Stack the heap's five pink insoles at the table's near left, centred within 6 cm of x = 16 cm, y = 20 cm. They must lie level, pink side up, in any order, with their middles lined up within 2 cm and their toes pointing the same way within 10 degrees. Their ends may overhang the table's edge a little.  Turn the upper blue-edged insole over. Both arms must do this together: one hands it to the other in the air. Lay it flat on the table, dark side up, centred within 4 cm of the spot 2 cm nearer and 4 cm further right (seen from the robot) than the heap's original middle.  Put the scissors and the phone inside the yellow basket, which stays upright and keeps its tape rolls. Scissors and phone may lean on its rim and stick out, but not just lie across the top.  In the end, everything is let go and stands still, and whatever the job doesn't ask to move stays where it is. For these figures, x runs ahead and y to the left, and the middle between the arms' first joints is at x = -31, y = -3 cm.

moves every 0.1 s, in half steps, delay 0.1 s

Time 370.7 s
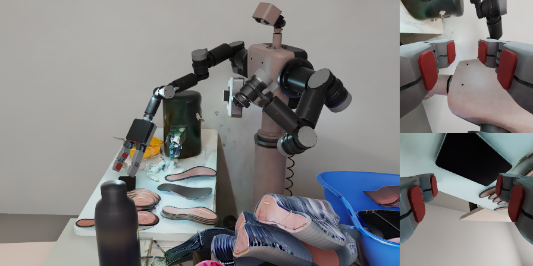C520 R410706690462578451566486426106e502604762 L533609672499521598509403521050e584618565

L502500501500500500505
hold
hold
L500500500500500500505
hold
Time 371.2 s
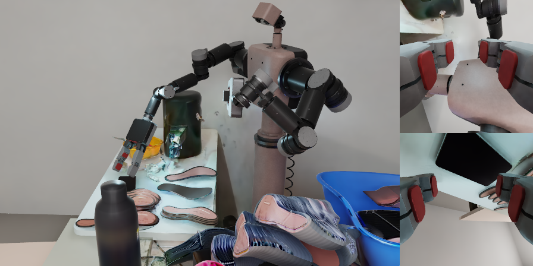C520 R410706690462578451566486426106e502604762 L533609672499521598509403521053e584618565

hold
hold
L500500500500500500507
hold
hold
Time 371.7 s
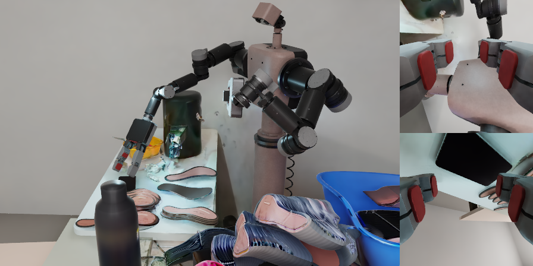C520 R410706690462578451566486426106e502604762 L533609672499521598509403521048e584618565

hold
L500500500500500500506
hold
hold
hold
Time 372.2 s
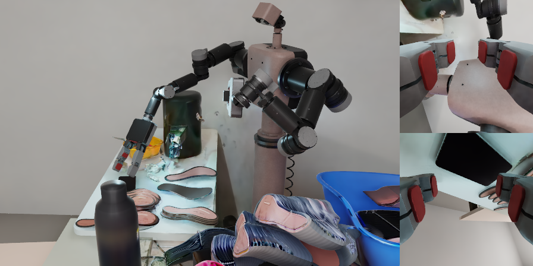C520 R410706690462578451566486426106e502604762 L533609672499521598509403521049e584618565

L500500500500500500505
hold
hold
L500500500500500500506
hold
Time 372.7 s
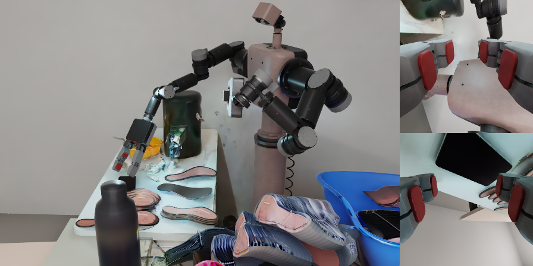C520 R410706690462578451566486426106e502604762 L533609672499521598509403521053e584618565

R490504486495506502500
R479510475489512507500
R483520481492508505500 L500500500500500500506
R492526486495506502500
R498522495
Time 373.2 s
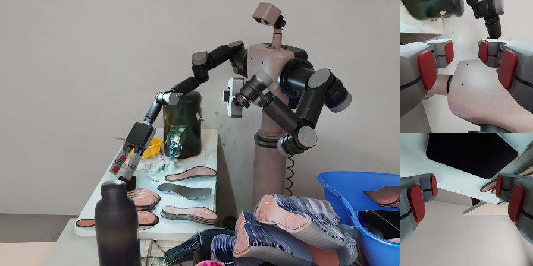C520 R406709685455573449561483423106e501607764 L533609672499521598509403521048e584618565

R502518501
R510512502503498497500 L500500500500500500507
R519506505508496495500
R521502506508492495500
R519500505506490496500
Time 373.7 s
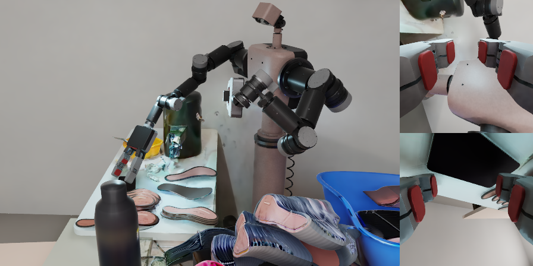C520 R410712685459576450564485424106e499608767 L533609672499521598509403521047e584618565

R519500507506490496500 L500500500500500500506
R518500509506492496500
R518500509506492496500
R521502508506490496500
R521502508506490496500
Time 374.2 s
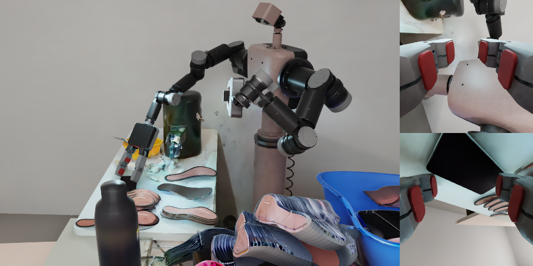C520 R415712688465580451570488430106e497604768 L533609672499521598509403521053e584618565

R521500508506492496500
R521500506506492496500
R521500506506490496500 L500500500500500500505
R521500506505490498500
R522502504505492498500
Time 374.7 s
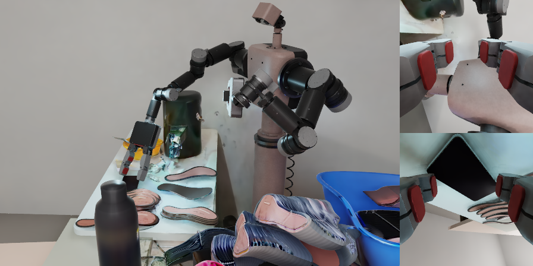C520 R421712690472584453576490436106e497602768 L533609672499521598509403521050e584618565

R524502504506492496500
R521500506506490496500 L500500500500500500507
R518498504505492498500
R516496502505494498500
R504478499502494501500
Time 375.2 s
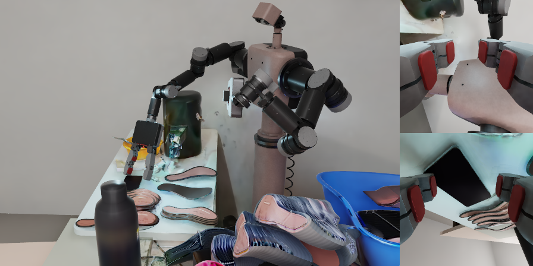C520 R428712691478587456581491442106e496599769 L533609672499521598509403521046e584618565

R495462496499494504500 L500500500500500500506
R486464486491480512500
R490478475486466520500
R486486480489474519500
R490496488493480514500e497512508 L500500500500502500506
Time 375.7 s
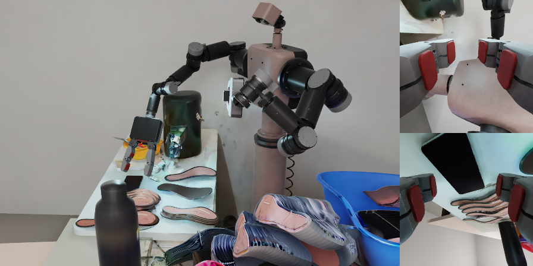C520 R425705687478582447590497458106e492596775 L533609672499521598509403521050e584618565

R496512492496488505500e509522488
R499524497
R501516498
R503506499 L500500500500500500505
Re494494511
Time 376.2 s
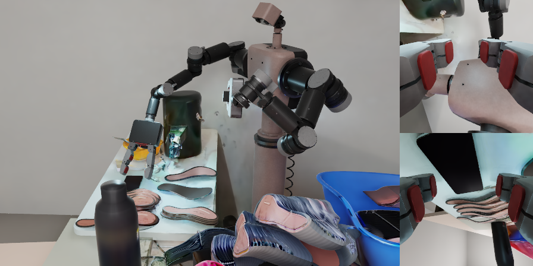C520 R425708686479579443593499464106e494601773 L533609672499521598508403521051e584618565

Re491494512
Re491494514 L500500500500500500505
Re490494516 L500500500500500500505
Re490496516
Re492496516
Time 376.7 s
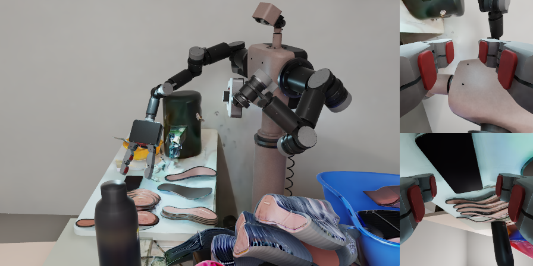C520 R425708686479579443593499464106e494600772 L533609672499521598509403521046e584618565

Re492496516 L500500500500500500506
Re492496516 L500500500500500500505
Re492496516
Re492496516
Re491498518 L500500500500500500508
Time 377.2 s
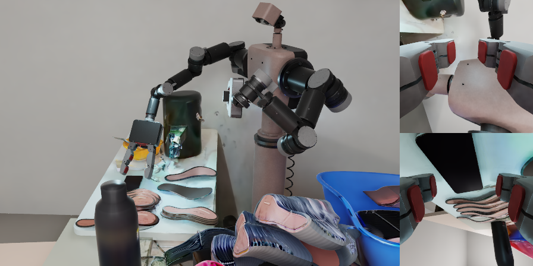C520 R425708686479579443593499464106e494600772 L533609672499521598509403521052e584618565

Re491498518
Re491496518
Re491496518
Re491498518 L500500500500500500507
Re491498518
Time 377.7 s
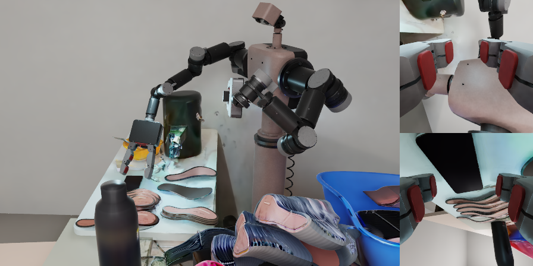C520 R425708685479579443593499465106e494600772 L533609672499521598509403521052e584618565

Re491496518
Re491498518
Re491498518 L500500500500500500505
Re491498518
Re491496518
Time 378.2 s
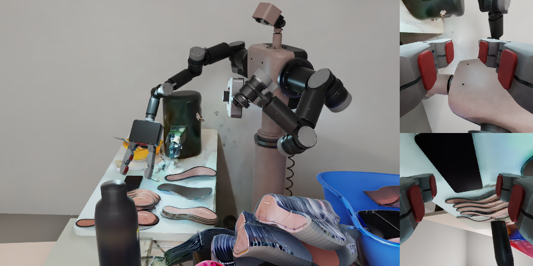C520 R425708685479579443594499465106e494600772 L533609672499521598509403521046e584618565

Re491496518 L500500500500500500505
Re491498518 L500500500500500500506
Re491498518
Re491498518
Re491498518 L500498500500500500506
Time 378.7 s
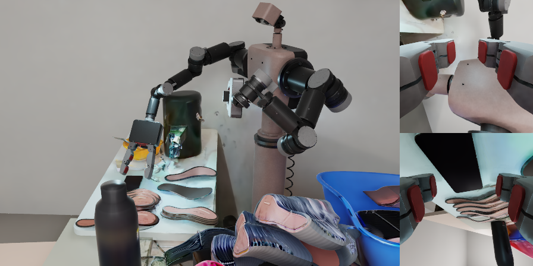C520 R425708685479579443594499465106e494600772 L533609672499521598509403521049e584618565

Re491496518
Re491496518
Re491498518
Re491498518 L500500500500500500507
Re491498518
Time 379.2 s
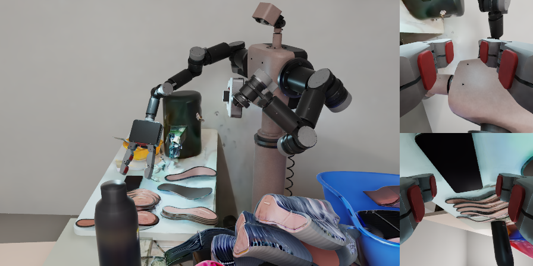C520 R425708685479579443594499465106e494600772 L533609672499521598509403521053e584618565

Re491496518
Re491496518
Re491498518 L500500500500500500506
Re491498518
Re491498518
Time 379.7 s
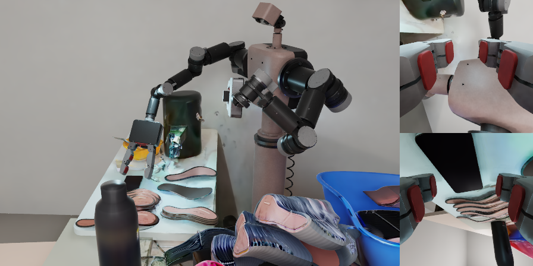C520 R425708685479579443594499465106e494600772 L533609672499521598509403521047e584618565

Re491498518
Re491496518 L500500500500500500505
Re491496518
Re491498518
Re491498518 L499500502500500500506
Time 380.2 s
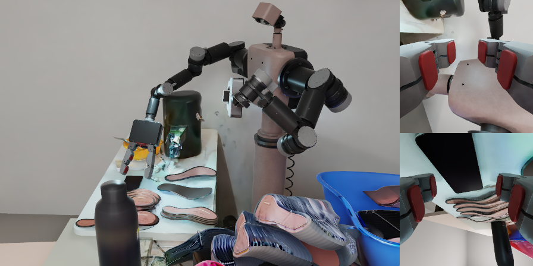C520 R425708685479579443594499465106e494600772 L533609672499521598509403521052e584618565

Re491498518
Re491498518
Re491496518
Re491496518 L500500500500500500507
Re491498518
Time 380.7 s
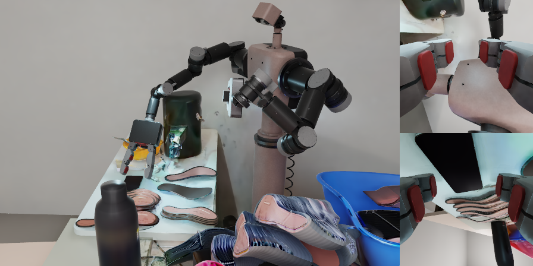C520 R425708686479579443593499465106e494600772 L533609672499522598509403522053e584618565

Re491498518
Re491496518
Re491496518 L500500500500500500506
Re491498518
Re491498518
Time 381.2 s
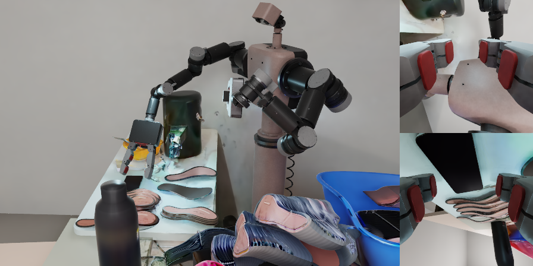C520 R425708685479579443593499465106e494600772 L533609672499522598509403522046e584618565

Re491498518
Re491498518 L500500500500500500505
Re491496518
Re491496518
Re491498518 L500500500500500500506
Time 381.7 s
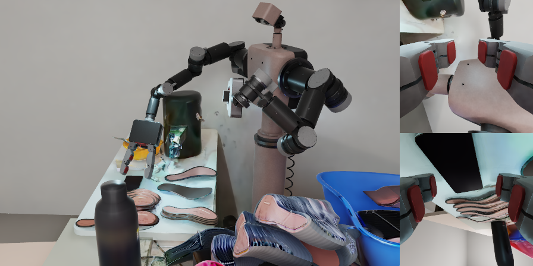C520 R425708686479579443593499464106e494600772 L533609672499522598509403522052e584618565

Re491498518
Re491498518
Re491498518
Re491496518 L500500500500500500507
Re491496518
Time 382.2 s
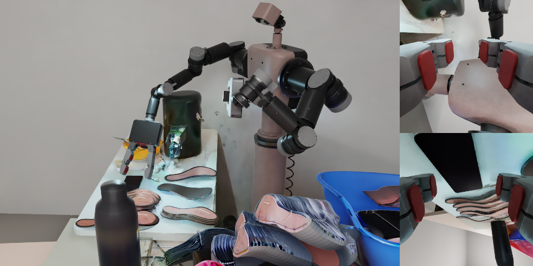C520 R425708685479579443593499465106e494600772 L533609672499522598509403522053e584618565

Re491498518
Re491498518
Re491496518 L500500500500500500506
Re491498518
Re491498518
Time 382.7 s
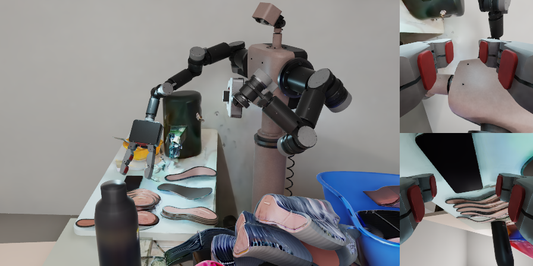C520 R425708685479579443594499465106e494600772 L533609672499522598509403522047e584618565

Re491498518
Re491496518 L500500500500500500505
Re491496518
Re491498518
Re491498518 L500500500500500500506
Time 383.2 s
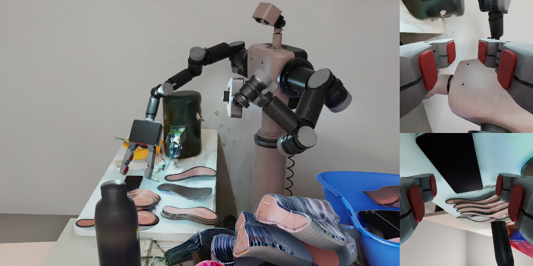C520 R425708685479579443594499465106e494600772 L533609672499522598509403522050e584618565

Re491498518
Re495494509
Re495494509
Re495496509 L500500500500500500506
Re495498509
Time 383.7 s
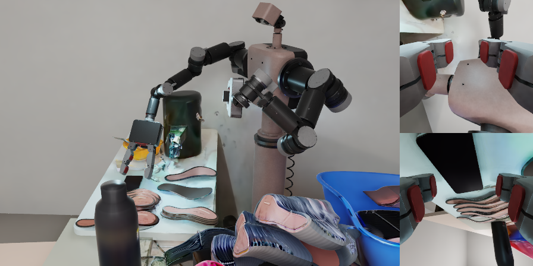C520 R425708686479579443593499464106e494600772 L533609672499522598509403522052e584618565

Re495492509
Re493492508
Re495494509 L500500500500500500506
Re495496509
Re495496509
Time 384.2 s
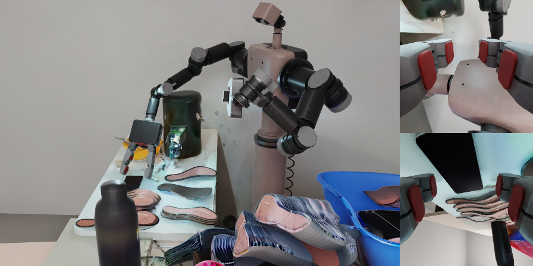C520 R425708686479579443593499464106e494599771 L533609672499522598509403522047e584618565

Re495492507
Re495492507 L500500500500500500505
Re495494507
Re495496509
Re495496509 L500500500500500500505
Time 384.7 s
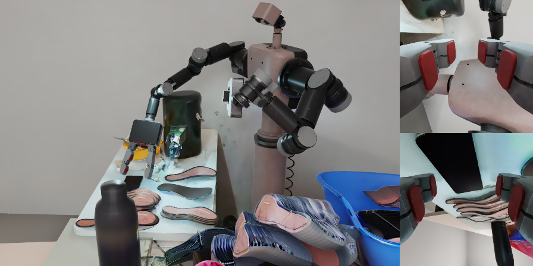C520 R425708685479579443594499465106e494599771 L533609672499522598509403522049e584618565

Re495494509 L500500500500500500505
Re495496509
Re495496509
Re495496509 L500500500500500500508
Re495496509
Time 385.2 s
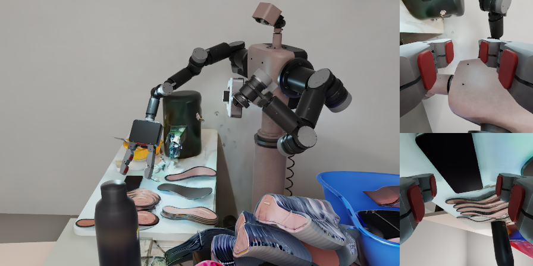C520 R425708686479579443593499464106e494599771 L533609672499522598509403522052e584618565

Re495496509
Re495496509
Re495496509 L500500500500500500506
Re495496509
Re495496509
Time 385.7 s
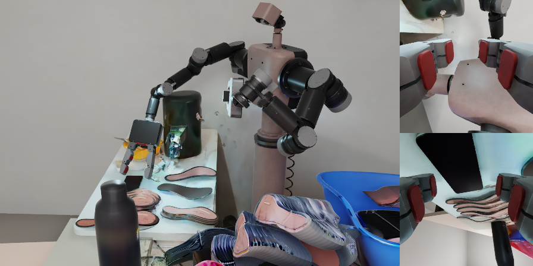C520 R425708686479579443593499464106e494599771 L533609672499522598509403522046e584618565

Re495496509 L500500500500500500505
Re495496509 L500500500500500500505
Re497496509
Re497498509
Re495496509 L500500500500500500507
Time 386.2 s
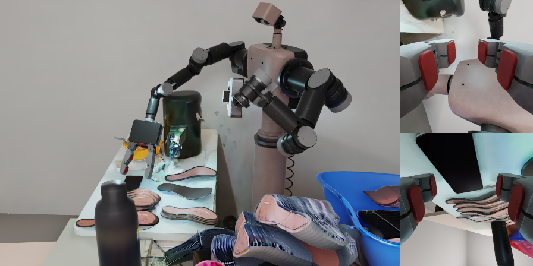C520 R425708685479579443593499465106e494599771 L533609672499522598509403522049e584618565

Re495496509
Re497496509
Re495496509
Re495496509 L500500500500500500506
Re497496509
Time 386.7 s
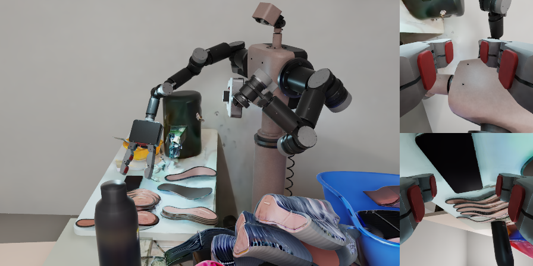C520 R425708686479579443593499464106e494599771 L533609672499522598509403522052e584618565

Re496492505
Re496492505
hold
hold
hold
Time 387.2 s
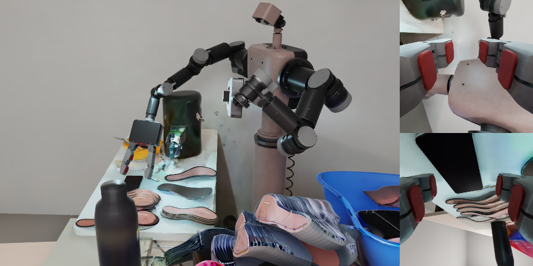C520 R425708686479579443593499464106e494598771 L533609672499522598509403522046e584618565

L500500500500500500506
hold
hold
hold
L500500500500500500507
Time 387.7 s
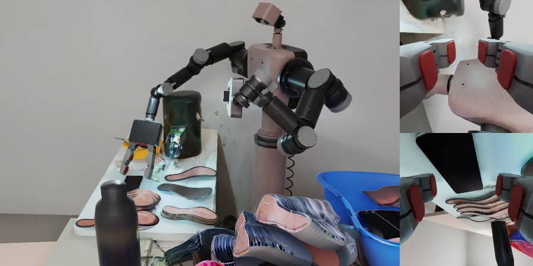C520 R425708686479579443593499464106e494598771 L533609672499522598509403522053e584618565

hold
hold
hold
L500500500500500500506
hold
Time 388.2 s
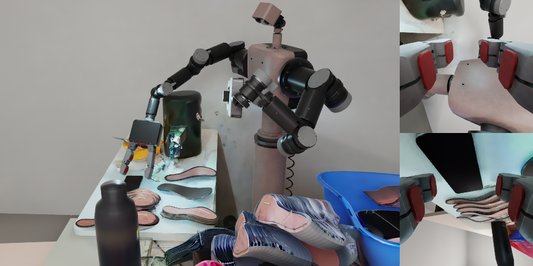C520 R425708686479579443593499464106e494598771 L533609672499522598509403522052e584618565

hold
L500500500500500500505
hold
hold
hold
